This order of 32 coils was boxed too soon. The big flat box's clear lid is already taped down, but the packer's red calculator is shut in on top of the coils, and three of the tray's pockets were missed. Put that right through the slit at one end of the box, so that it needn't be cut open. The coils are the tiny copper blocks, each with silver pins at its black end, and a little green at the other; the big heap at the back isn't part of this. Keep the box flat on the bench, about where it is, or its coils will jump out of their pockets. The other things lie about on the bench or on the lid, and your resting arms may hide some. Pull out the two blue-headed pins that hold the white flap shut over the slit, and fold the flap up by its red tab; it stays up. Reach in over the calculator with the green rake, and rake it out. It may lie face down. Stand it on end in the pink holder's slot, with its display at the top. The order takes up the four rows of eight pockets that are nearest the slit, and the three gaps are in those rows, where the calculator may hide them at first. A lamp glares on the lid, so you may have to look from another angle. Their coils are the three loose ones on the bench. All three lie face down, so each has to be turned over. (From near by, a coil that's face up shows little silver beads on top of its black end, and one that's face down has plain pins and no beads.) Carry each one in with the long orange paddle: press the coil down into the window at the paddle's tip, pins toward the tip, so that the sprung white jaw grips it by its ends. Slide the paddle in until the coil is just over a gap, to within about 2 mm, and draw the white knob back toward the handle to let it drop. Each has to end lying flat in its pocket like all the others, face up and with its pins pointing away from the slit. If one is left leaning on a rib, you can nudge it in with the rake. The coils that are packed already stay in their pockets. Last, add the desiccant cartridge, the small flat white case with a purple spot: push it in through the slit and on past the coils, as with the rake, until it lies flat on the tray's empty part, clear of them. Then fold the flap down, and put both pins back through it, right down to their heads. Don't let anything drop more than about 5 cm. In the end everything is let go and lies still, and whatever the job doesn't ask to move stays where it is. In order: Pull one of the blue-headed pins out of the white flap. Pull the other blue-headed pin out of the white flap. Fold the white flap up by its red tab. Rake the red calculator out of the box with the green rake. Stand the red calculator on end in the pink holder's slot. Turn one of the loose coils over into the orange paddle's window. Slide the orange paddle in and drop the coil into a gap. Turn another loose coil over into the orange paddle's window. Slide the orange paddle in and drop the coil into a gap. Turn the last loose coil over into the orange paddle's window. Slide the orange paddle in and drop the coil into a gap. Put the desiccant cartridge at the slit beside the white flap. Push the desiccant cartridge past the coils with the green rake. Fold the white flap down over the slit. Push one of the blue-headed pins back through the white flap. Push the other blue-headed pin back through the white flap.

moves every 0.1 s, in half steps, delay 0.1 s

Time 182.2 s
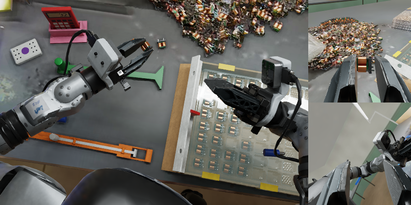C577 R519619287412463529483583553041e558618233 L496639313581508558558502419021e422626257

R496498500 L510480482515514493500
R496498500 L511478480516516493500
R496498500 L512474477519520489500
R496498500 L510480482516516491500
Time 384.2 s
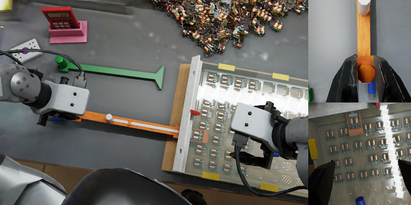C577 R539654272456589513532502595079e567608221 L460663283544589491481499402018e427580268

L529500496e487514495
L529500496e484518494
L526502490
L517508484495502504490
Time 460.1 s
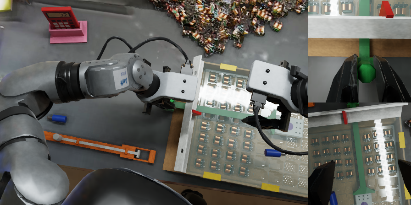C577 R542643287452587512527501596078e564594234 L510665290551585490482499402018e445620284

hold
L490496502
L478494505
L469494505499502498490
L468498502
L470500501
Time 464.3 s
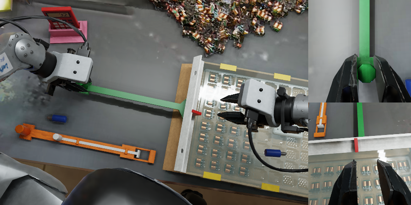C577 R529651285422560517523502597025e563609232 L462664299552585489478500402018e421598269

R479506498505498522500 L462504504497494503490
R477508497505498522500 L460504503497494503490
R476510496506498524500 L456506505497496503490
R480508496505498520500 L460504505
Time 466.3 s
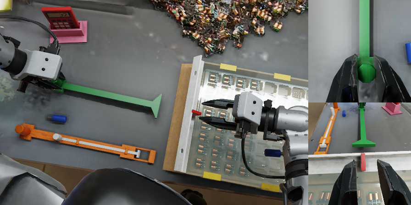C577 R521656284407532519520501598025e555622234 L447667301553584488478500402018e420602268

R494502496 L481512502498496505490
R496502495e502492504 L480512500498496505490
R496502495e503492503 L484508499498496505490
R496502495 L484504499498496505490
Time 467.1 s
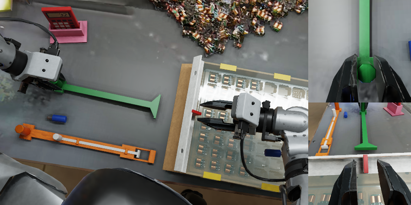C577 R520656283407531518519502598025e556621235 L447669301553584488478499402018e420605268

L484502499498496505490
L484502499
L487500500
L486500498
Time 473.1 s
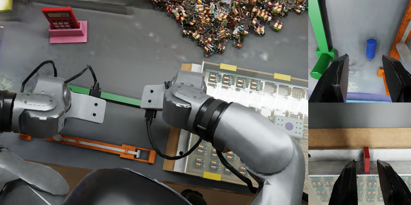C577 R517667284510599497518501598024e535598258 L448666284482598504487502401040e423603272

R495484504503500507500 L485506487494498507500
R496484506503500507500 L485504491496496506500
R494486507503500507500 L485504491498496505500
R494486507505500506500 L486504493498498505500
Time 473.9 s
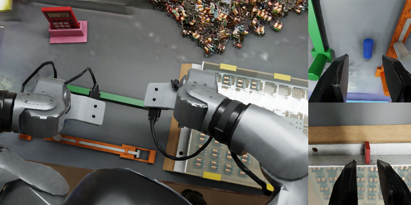C577 R517663283502600498519502598024e539595256 L447667284481598503487501401040e423603272

R495484509505500506500 L486502493
R496486506502500505500 L487502495
R496486506504500505500 L487502495e501486502
R497488508504500505500e509506496 L486504493e501486502
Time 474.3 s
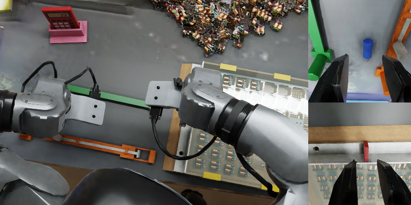C577 R516661284499600499519502598024e541594256 L448666284482598503487501401040e423603272

R496492506e507508497 L483506486494496505500
R498494510 L481508482494496505500
R501496511 L484504490495496504500
R502498510 L486504489495496504500
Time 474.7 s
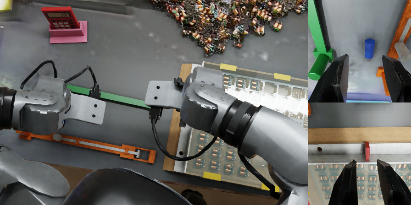C577 R516660283497600498519502598024e542595255 L448667284482598503487501401040e424601273

R501498511 L485504491496496506500
R500498509 L483504492496496506500
R500498509 L484504490496496506500
R500498509 L484504490496498506500
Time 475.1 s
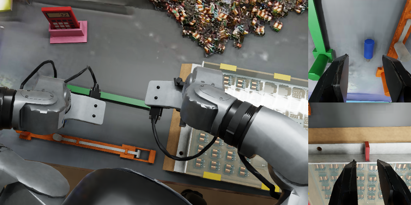C577 R516660283497600498518502598024e542595255 L448667284482598503487501401040e424601273

R501498508 L484504490496498506500
R500498509 L486504489495498504500
R500498509 L487504491495498504500
R500498509 L487504491496496506500
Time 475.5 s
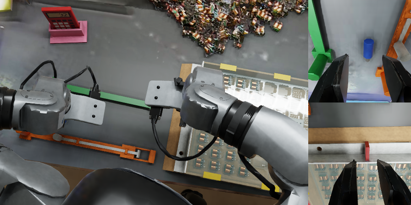C577 R516660283497600498519502598024e542595255 L447667284482598503487501401040e424601273

R500498509 L484504490496496506500
R500498509 L482504490496496506500
R500498509 L485502491496498506500
R500498509 L487502491495498504500
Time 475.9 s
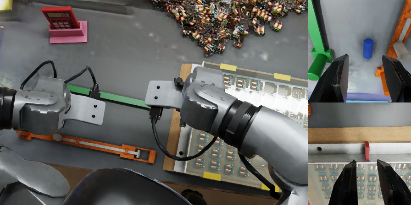C577 R516660283497600498519502598024e542595255 L447667284482598503487501401040e424601273

R500498509 L485504491496498506500
R501498506 L485504491496498506500
R500500504 L485504491498496505500
R500500504 L486504493498496505500
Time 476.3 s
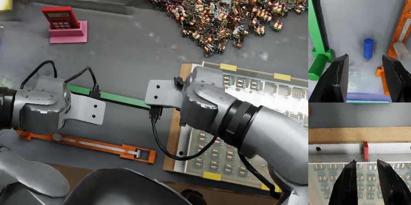C577 R516660284497600499518501598024e542595255 L447667284481598503487500401040e424601273

R501500506 L487504491495498504500
R501500506 L487504491495498504500
R500500504 L487504491495498504500
R500500504 L485504491496496506500
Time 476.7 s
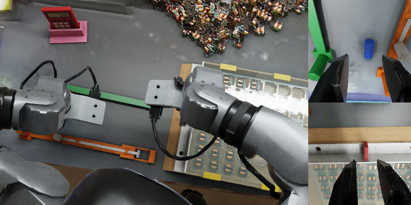C577 R516660284497600499518501598024e542595255 L448667284482598503487501401040e424601273

R500500504 L484504490496496506500
R511494499500500496511 L482508490496496506489
R520490495500498491511 L482514489496498506489
R530486493501498488507 L483520486495498504494
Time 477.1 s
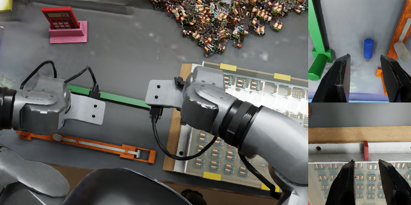C577 R516659283498600499519502598031e542594255 L447667284482598503487501401033e424601273

R533488491500496487500 L483522486495498504500
R533488490500496487500 L482520489498498505500
R533488490500496487500 L482518490
R528488494501498488500 L481518491498498505500
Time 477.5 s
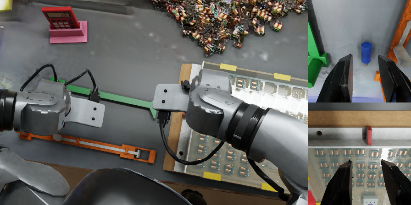C577 R521657281504600498517501599035e544591254 L447670283482598503487500401030e424603272

R530490493500498487500 L482514490496498506500
R532492492500498487500 L485512491496498506500
R535492491500498487500 L485512491496498506500
R536492492500498487500 L483512492498498505500
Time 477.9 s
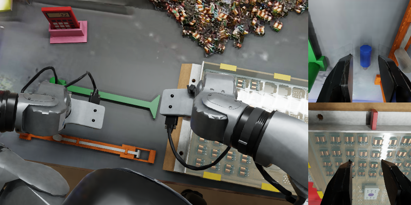C577 R526655279511599497515501599035e546589253 L447672282482598503487500401030e424604272

R533492491500496487500 L483512492498498505500e502494504
R536494492501496484500 L485512491496498506500e504494505
R532494492500498487500 L482510484493496508500
R532496494500498487500 L477512479493496508500
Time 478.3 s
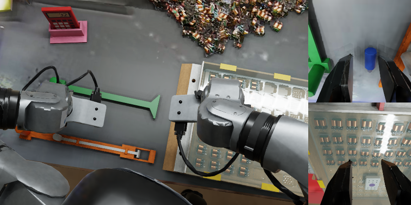C577 R532654276518598497513501599035e547587252 L447672284482598505486502401030e424603273

R534496493500498487500 L482512484494496505500
R536496492502498486500 L483512486494496505500
R538496492502498486500 L483512488496496506500
R536496492502496486500 L483512486496498506500
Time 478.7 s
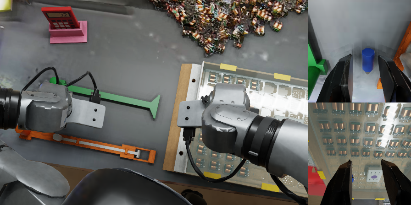C577 R537654274524597496512501599035e548585251 L447674283482598504487501401030e424604273

R536496492502496486500 L483512486494498507500
R532496494500498487500 L483510486494498507500
R534498493500498487500 L484508490496498506500
R534498493500498487500 L483504492498498505500
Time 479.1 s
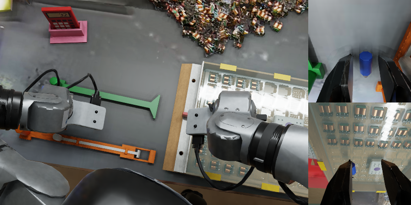C577 R542653271531595495510502599035e550584250 L446675283482598503487501401030e425605273

R538498492502496486500 L482504490496498506500
R539498493502496486500 L482504490496498506500
R538500492501496484500 L482504490496496506500
R536500492501498484500 L483504492496496506500e502490505
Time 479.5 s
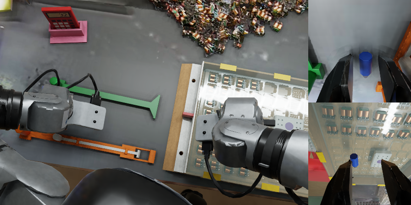C577 R547653269537593495509502600035e551583248 L447675283482598503486500401030e425605274

R535500495502498486500 L482504490496496506500e502488505
R532500494501498488500 L481506482494498507477
R531502495501496488500 L477508478493496508477
R529502496501496488500 L483504486494498507489
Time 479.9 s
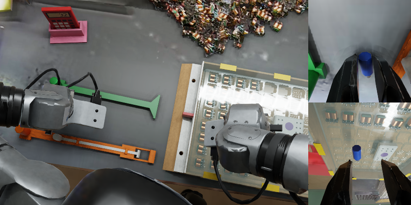C577 R552654267543590495508502600035e552583248 L447675283482598504486502401017e425604274

R527502497501498488500 L483504486494498507492
R525502497501498488500 L483504486496498506492
R523502496500498491500 L483504488495496504492
R521504497500498491500 L483504486494496505490
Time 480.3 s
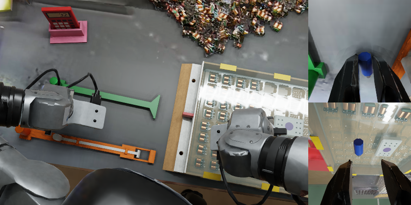C577 R556654266548588495507501600035e552583248 L446675283482598504486502401016e425604274

R520504495501498493500 L483504488494496505490
R518504496501498493500 L483504488496498506490
R516504497499498494500 L483504488496498506490
R519504498501500493500 L483504486496498506490
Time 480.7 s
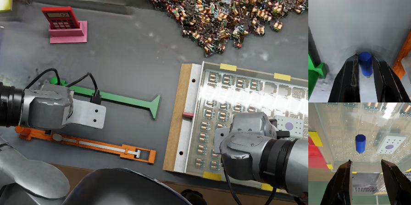C577 R558654265550586496506501600035e552583247 L447675283482598504487501401016e425603274

R518504496499500494500 L484504485494498505490
R516504497501498493500 L484504485494498505490
R518502496501498493500 L483504486494496505490
R514502498499498494500 L483504488496496506490
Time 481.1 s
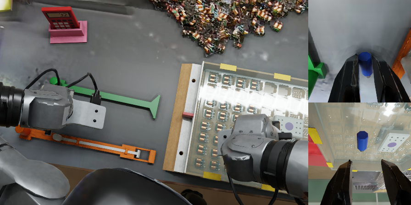C577 R560655264552585496505501600035e553584247 L447675283482598504486501401016e425603274

R511502499 L483500488496496506490e502488504
R507502501 L483496488496498506490e502484504
R503502503 L480496480493498508490
R503502503 L477498478491496509490
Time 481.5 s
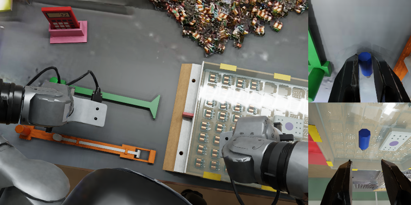C577 R561655264553584496505502600035e553584247 L447674284482598505486503401016e426602275

R503502503 L481498482494496505490
R505502502 L483500486495496504490
R505502502 L485502487495498504490
R505500502 L485502487495498504490
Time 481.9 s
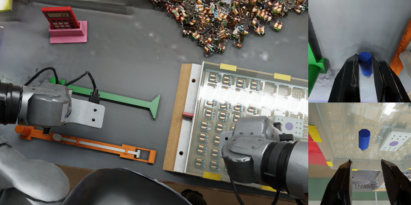C577 R561655264553584496505502600035e553584247 L446673283482598504487501401016e425601275

R505500502 L485502487496498506490
R505502502 L485504487494498507490
R505500502 L483504488494498507490
R503500503 L484504490495496504490
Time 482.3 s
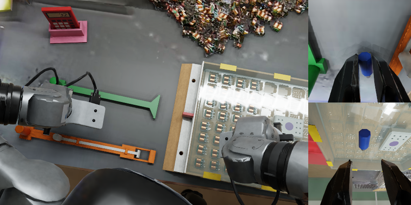C577 R561655264553584496505502600035e553584247 L446673283482598504486501401016e426601275

R505500502 L482504490498496505490
R506500504 L482502490498496505490
R506500504 L484502490496496506490
R506500504 L485504487494498505490
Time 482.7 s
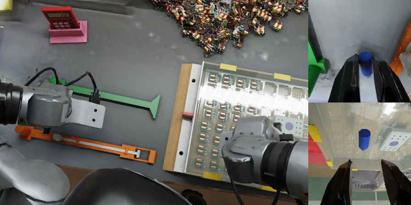C577 R561655264553584496505502600035e553584247 L446673283482598504486502401016e426601275

R503500503 L485504487494498505490
R503500503 L484504490495498504490
R503500503 L483502492498498505490
R503500503 L483502492498496505490
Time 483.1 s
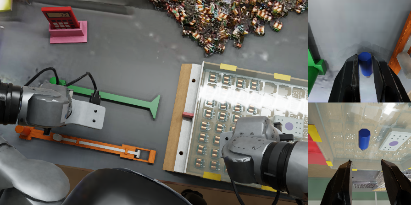C577 R561655264554584496505502600035e553584247 L447673283482598503486501401016e425601275

R503502503 L482502490496496506490
L484504490496496506490
L482504490496498506490
L482504490496498506490
L484502490496496506490
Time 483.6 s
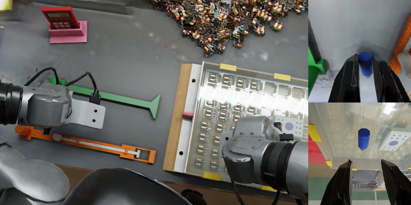C577 R561655264554584496504502600035e553584247 L447673283482598503486501401016e425601275

L483502492498496505490
L482502490496496506490
L484504490496498506490
L483504488496498506490
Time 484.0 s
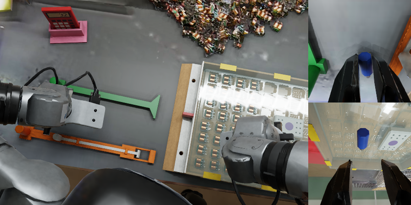C577 R561655264554584497504501600035e553584247 L446673283482598504486501401016e425601275

L483504488496496506490
L483504488496496506490
L483504488496498506490
L485504487494498505490
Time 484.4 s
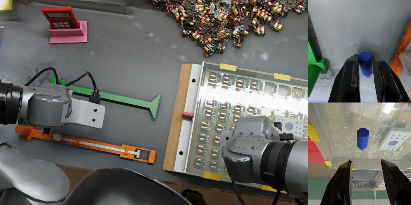C577 R561655264554584496504502600035e553584247 L446673283482598504486502401016e426601275

L485504487494498505490
R495510498500502500494 L486492489495498504490
R489520496500502500494 L486478493498498505490
R485526496 L488470492498498505490
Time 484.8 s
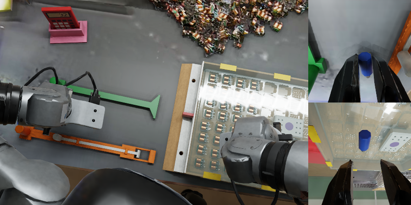C577 R561656263554584495504503600032e552585248 L446672283482598504486501401016e425600275

R486520498503504501500 L489474490495496504490
R490520498 L494478492493496490490
R494520501 L503482497490498474490
R496520500 L516488501489500461490
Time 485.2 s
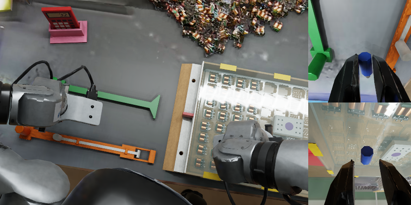C577 R559661263554584496505502600030e552590249 L446667284485599503487502401016e424594272

R498518501 L527494505489502457490
R498512501 L525496506489500457490
R499504503 L520496506489498457490
R499500503502500499476 L520496504488496455490
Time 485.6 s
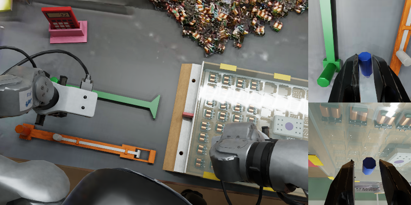C577 R558664263554584495506502600030e551593250 L452664286512599500485501401016e422585265

R498500501502500499476 L518496505488496455490
R498492501500500500489e492482506 L517494508489494457490
R498484501501500502492e493472503 L516494510490494458490
R499486494498502501492 L507498506492494473490
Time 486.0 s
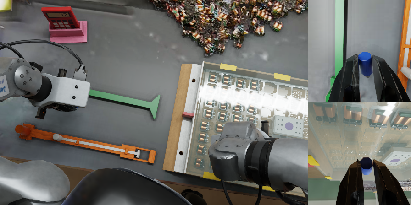C577 R558663264555584497505500600015e551593250 L457662288539592495484501401016e422585264

R500496491496502502492 L505498506494494476490
R501498493 L508498507493494475490
R500498496 L509500509491494476490
R500496496 L508500512494492476490
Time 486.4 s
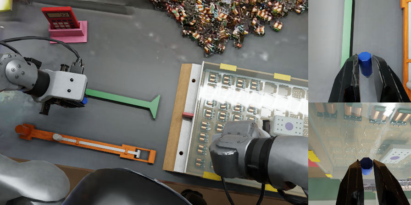C577 R558662264555584497505501600015e550590251 L462661290556583491483501401016e422588266

R501496497 L508498514495492478490
R501496497 L513498514495492478490
L506500513495492485490
L508502512496492486490
